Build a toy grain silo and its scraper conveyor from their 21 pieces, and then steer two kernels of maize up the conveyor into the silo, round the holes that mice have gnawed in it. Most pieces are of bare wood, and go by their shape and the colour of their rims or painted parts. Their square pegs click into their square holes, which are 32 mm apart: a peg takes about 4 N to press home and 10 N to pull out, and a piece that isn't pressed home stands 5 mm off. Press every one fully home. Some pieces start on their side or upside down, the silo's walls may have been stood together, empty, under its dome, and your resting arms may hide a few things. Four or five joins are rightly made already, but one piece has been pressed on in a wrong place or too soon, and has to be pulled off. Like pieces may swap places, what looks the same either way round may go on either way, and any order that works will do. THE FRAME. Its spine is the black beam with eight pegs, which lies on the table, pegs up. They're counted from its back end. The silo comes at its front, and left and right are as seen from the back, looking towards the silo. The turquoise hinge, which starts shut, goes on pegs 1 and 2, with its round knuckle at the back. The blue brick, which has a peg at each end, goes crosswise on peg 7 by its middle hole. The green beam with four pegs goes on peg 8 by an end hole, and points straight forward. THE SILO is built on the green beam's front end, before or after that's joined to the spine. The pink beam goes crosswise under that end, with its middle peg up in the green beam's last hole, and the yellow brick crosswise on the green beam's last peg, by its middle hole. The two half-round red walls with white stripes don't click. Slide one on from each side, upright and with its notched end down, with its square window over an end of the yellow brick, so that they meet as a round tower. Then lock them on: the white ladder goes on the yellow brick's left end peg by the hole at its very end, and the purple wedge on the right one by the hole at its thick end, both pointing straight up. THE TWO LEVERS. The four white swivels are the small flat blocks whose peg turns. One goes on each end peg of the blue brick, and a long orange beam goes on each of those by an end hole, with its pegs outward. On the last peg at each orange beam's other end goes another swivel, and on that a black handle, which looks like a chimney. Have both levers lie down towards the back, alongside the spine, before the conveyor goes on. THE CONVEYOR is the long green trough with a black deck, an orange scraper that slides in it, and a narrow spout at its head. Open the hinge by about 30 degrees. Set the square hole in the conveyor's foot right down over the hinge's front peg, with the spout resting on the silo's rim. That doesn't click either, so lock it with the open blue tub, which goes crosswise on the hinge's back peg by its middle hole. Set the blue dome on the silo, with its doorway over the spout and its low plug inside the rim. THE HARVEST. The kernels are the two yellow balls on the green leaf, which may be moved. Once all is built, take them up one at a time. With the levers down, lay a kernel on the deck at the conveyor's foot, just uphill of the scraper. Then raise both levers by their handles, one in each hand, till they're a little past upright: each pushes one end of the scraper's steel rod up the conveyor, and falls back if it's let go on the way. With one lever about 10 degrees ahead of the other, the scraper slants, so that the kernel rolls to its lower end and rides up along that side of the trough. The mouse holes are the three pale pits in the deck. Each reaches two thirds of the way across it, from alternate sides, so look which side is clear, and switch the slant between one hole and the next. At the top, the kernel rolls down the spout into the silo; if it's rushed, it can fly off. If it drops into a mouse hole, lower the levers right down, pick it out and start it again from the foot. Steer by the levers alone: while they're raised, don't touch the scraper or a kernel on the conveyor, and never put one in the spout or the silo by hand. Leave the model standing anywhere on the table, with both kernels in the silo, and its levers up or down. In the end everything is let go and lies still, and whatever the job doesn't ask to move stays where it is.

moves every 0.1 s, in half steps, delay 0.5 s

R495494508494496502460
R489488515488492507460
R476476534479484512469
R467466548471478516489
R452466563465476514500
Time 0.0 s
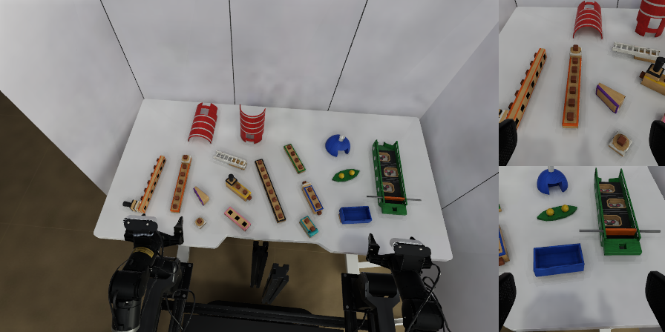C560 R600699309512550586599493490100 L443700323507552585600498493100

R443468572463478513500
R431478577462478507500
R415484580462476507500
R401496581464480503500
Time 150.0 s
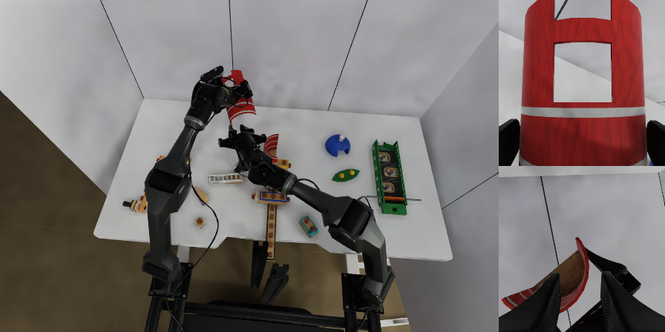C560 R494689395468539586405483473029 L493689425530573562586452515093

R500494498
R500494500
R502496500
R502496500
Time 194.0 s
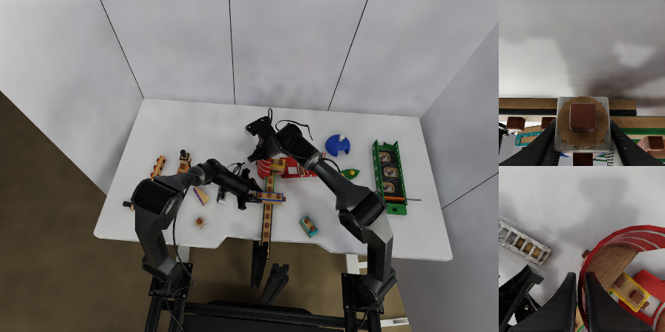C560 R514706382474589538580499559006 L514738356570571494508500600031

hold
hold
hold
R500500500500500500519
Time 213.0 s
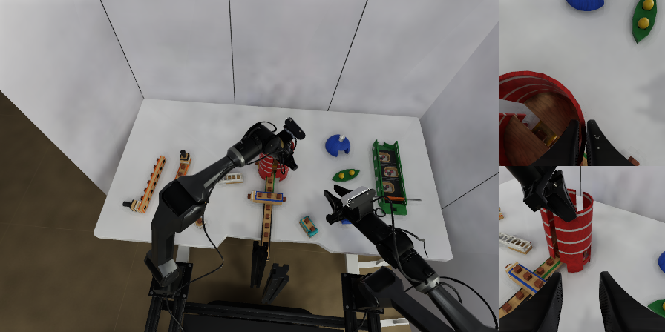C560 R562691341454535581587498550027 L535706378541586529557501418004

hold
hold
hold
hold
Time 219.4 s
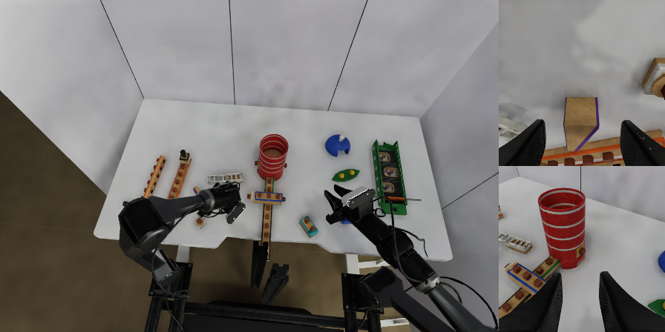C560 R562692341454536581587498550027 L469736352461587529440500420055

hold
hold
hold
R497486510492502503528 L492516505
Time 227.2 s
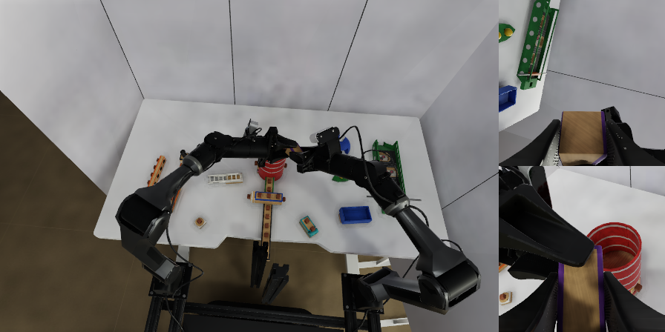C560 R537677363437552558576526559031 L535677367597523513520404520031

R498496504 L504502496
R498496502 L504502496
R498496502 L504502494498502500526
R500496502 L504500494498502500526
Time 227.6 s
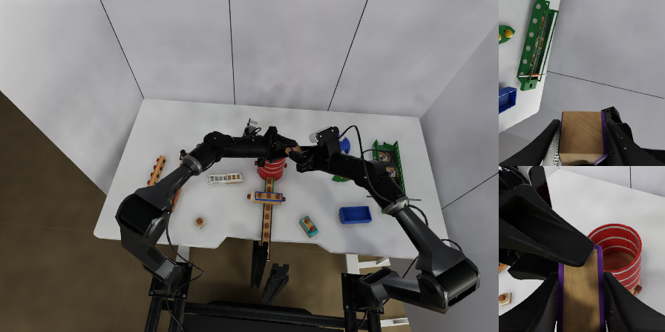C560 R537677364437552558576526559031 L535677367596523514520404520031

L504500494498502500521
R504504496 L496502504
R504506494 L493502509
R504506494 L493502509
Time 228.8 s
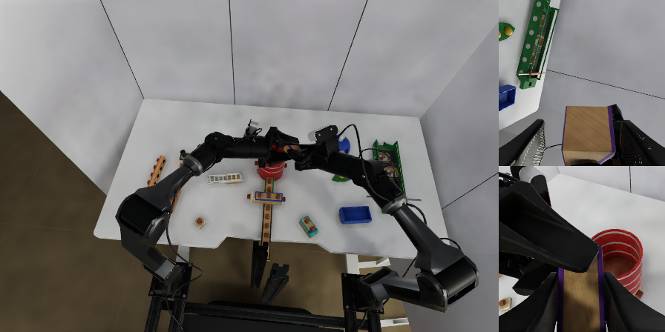C560 R536676364437551559576526559031 L536677367597523513519404521055

R543484489500512500490 L436506498488496507500
R585466478498526500490 L425548519467488514500
R616454470498536498490 L412582534447480520500
R636448464498542498490 L403614541429470523500
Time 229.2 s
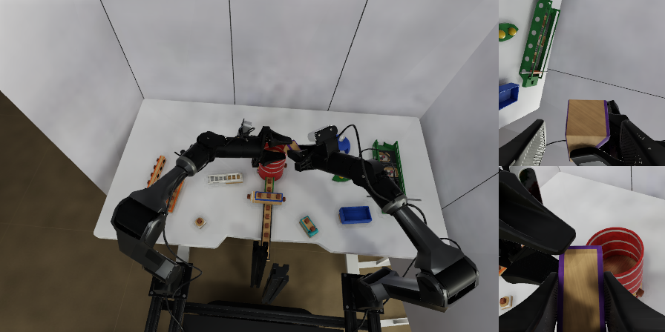C560 R536676364437551559576526559031 L527675366597522514519404521055

R640448462498544498490 L401634545417464524500
R614456470498534498490 L403648541411458524500
R587464478498526498490 L402652533409456524500
R547478489500514500490 L403652521409452524500
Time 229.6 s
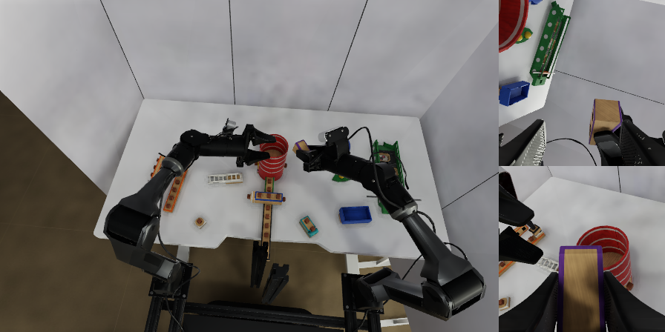C560 R547671361443551565582526551031 L516680369594529515523409534055

R520488497500508500490 L403650511409450522500
R504492500 L412652500411450520500
R502492502 L419652494415448520500
R502492502 L451626491437460516500
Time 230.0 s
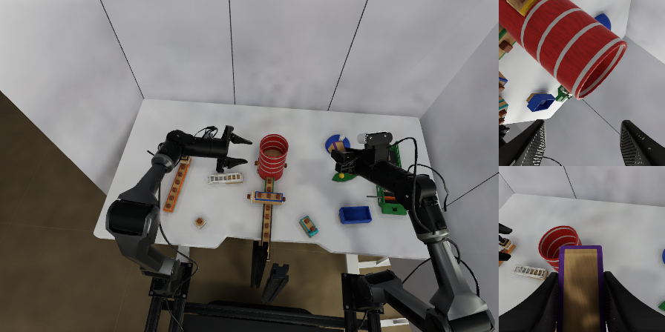C560 R567664356459552575591526532031 L499701377585549518520437575055

R500492502 L480600495459470513500
R498492502 L496560498480484507500
R500496502 L500532500490492505500
L502516500494496502500
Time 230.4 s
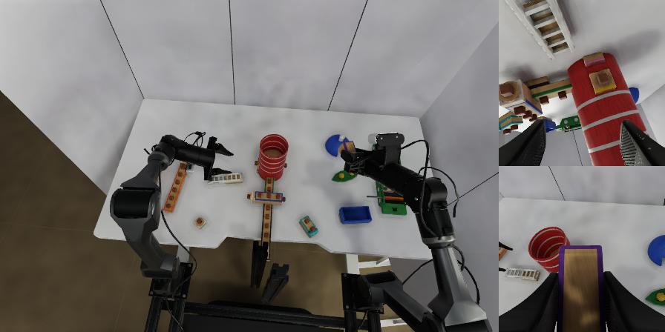C560 R569663355461553576592526529031 L485723377575565511502482598055

L502510500
L502510500
L502508502
L500508502
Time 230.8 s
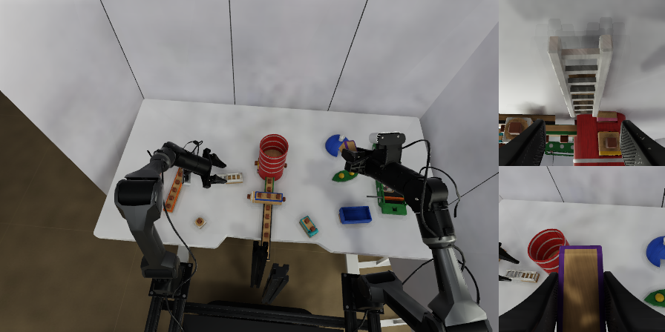C560 R569662355462552576592525529031 L482735376570571508491498600055

L500506502
hold
hold
hold
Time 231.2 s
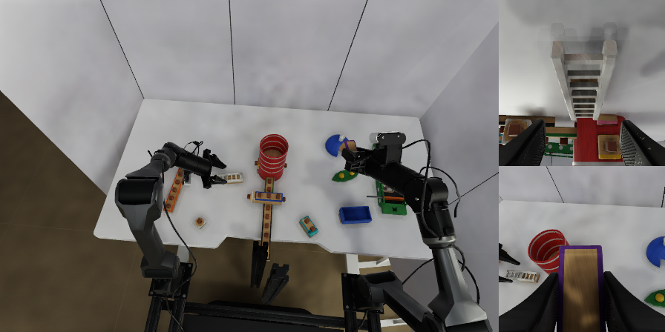C560 R569662355462552576592526529031 L482735376570571507491499600055

hold
R495514514487506513490 L512512501
R488526529472512524490 L526524502
R476554554445528544490 L534532504
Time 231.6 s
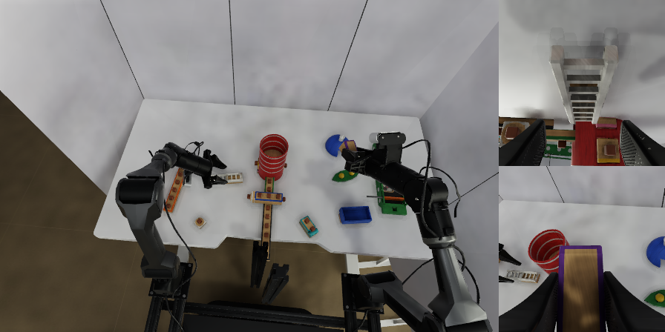C560 R569662355462552576592526529031 L482736377570571507490500599055

R467580572422542560490 L538532505
R463604577406554567490 L532526504
R459618577398560567490 L526520504
R458620565400566561490 L516512501
R460622559400570557490 L508506501
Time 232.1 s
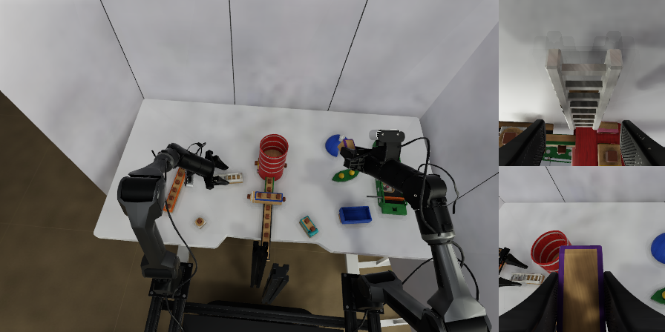C560 R567666361461558571589542515031 L486740377569572507490500600055

R461628549397576549490
R463632543397578543490
R464634531396580535490 L502498500502500498460
R465636520398578529490 L502498500502500498460
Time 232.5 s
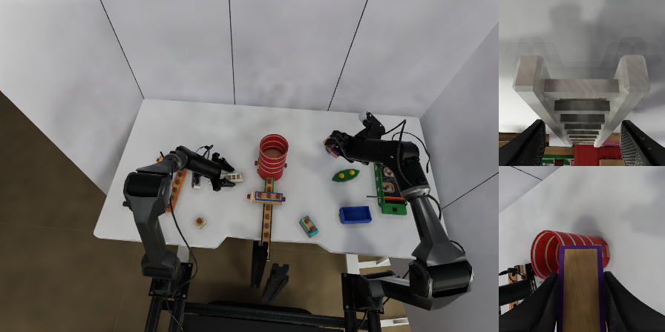C560 R561685375458577548565563456031 L490743377569572507490500600055

R471610512417566522490 L502500498502498498460
R476584508437552514490 L500500498500498498470
R486544501463530509490 L500498500500500500470
R492516495480514505490 L498500500500500500470
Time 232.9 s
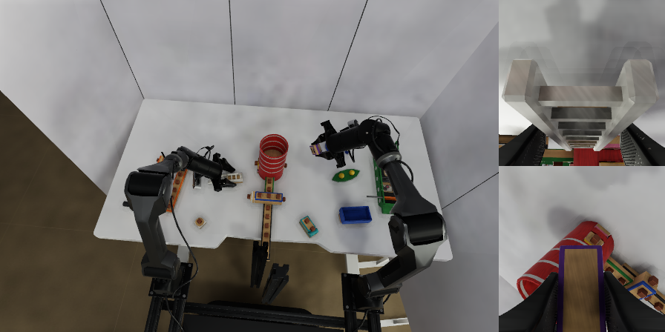C560 R556704384455586525527539412031 L490743377569572507490500600041

R493500490490504505490
R495498490494500502490
R495498490494498502490 L498478498
R495498488494498502490 L498458498
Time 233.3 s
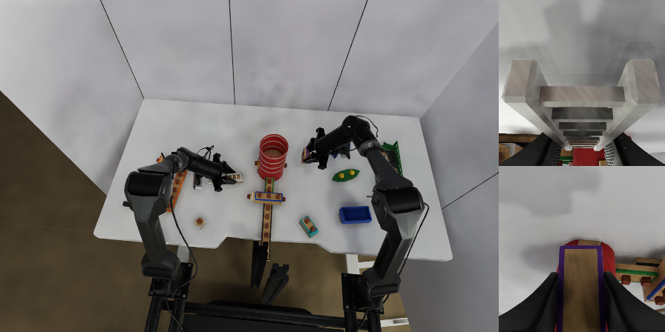C560 R553721388454588508493505400031 L490743377570571508489500599031

R495498490494498502490 L500434506522524502490
R498500494 L505416514546548503490
L507426520571574505490
L507442518583588506490
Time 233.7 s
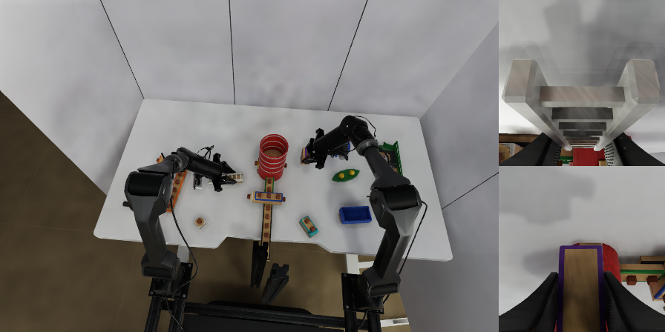C560 R553721388453588507491504400031 L490743377570571508489500599031

L507460516589594508490
L505468516591596508490
L505476516591596508490
L505484516591596508490
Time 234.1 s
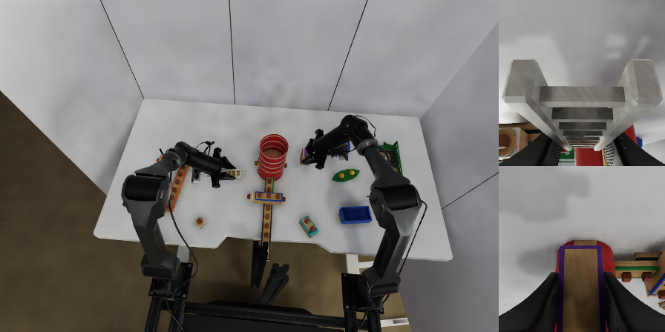C560 R553721387452588505492501400031 L490734379570571508508481598031

L505490516589596506490
L505492516589598506490
L507494514588598504490
L505496514590598504490
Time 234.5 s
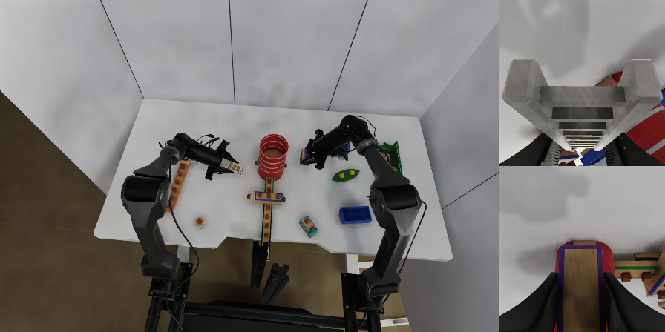C560 R553721387452588505492501400031 L491729382571570506552441562031

L507496512590596502490
L507498512590596502490
L509498511588598502490
L513498511588598502490
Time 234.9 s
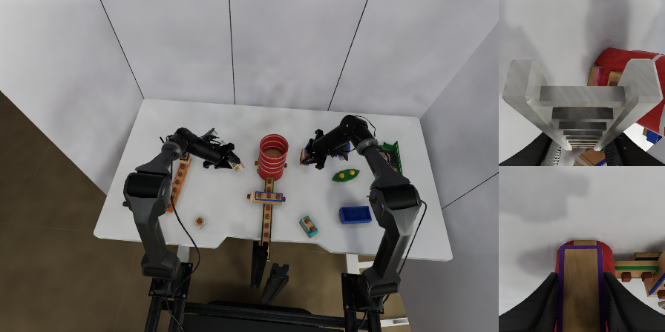C560 R553721387452588505492501400031 L492729385572570502569429486031

L523500508586596500490
L530500506586596500490
L540500501566576499490
L546498497550558499490
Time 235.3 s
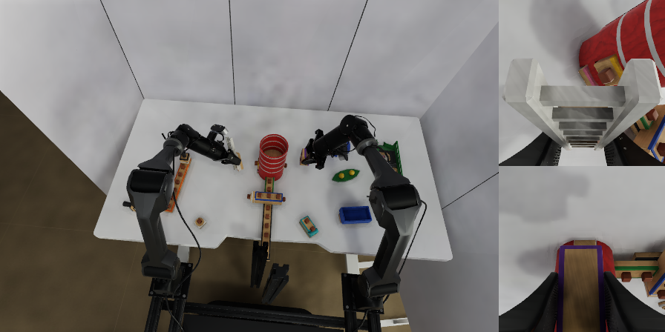C560 R553721387452588505492501400031 L492730388572570500550448431031

L542496495526532498490
L536496497512516499490
L522494502504506500490
L512494505
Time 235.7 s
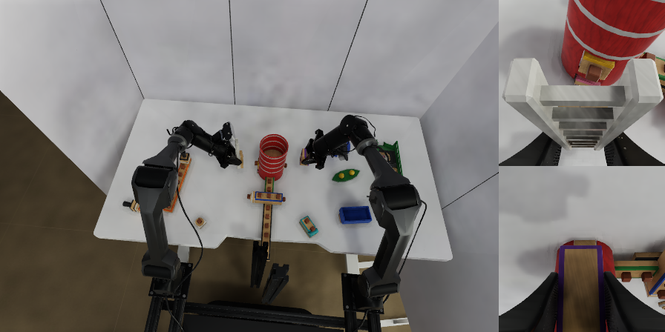C560 R553721387452588505492501400031 L497731390571571496502492400031

L504494506
L502496506
L502496506
L502496504
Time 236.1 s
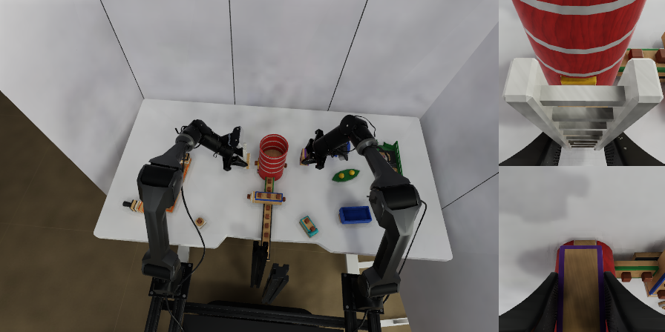C560 R553721387452588505492501400031 L502731388570571493491499400031

L502496502
hold
hold
hold
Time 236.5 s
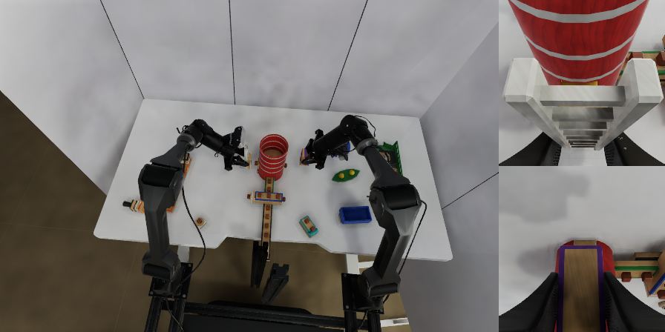C560 R553721387452588505492501400031 L502731389570571493491500400031

hold
hold
R508508497 L480502501
R516514495498500498490 L460502503
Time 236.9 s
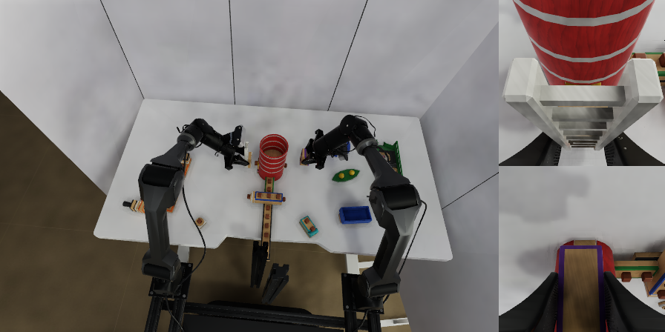C560 R553721387452588505492501400031 L502730389570571494491500400031

R514512495 L478502500
R512510497 L502502496500500498490
R508508497 L520502493
R506506498 L528502492
R506506498 L520502497
R504506498 L510502501
R504506498 L504502504
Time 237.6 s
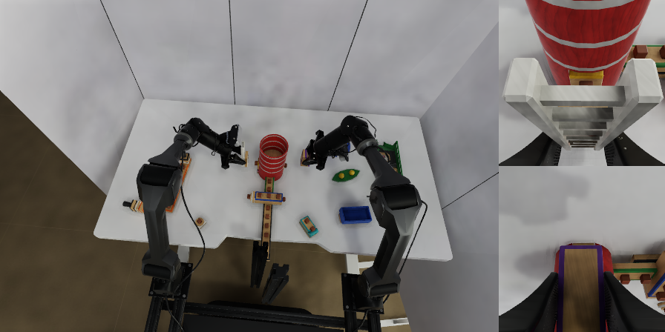C560 R553722387452588504492500400031 L500730390570571494491500400031

R504504500 L502502504
L502500504
hold
hold
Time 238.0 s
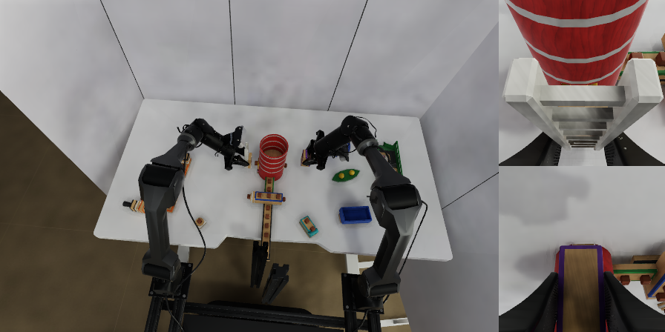C560 R554722386452588504492500400031 L503730389570571493490500401031

hold
hold
hold
hold
